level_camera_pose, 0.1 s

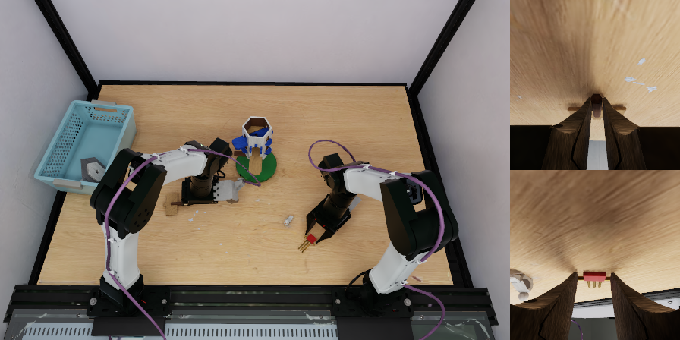R 179 952 338, -17 97 -17, 70 0 -71, 35. L -192 950 435, -18 98 -1, 8 0 -100, 11. Camera 963, 1 87 50, 100 -1 0
R545738334483597483570500429035 L452738359482598499508500400011

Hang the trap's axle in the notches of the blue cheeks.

R545739334483597483571500429034 L452737359482598499508500400000
